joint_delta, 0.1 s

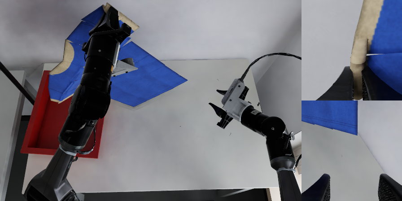R joints -6 78 -60 56 44 -103, 366 -203 271, 66 51 -55, 75 -52 42, 45. L joints -37 94 -130 42 42 105, 433 107 588, 99 -14 8, 15 74 -65, 11. Camera 12 17 1035, 42 0 -91, 0 -100 0

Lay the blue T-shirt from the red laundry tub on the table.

R570559458454406558499 L500500500500500500489
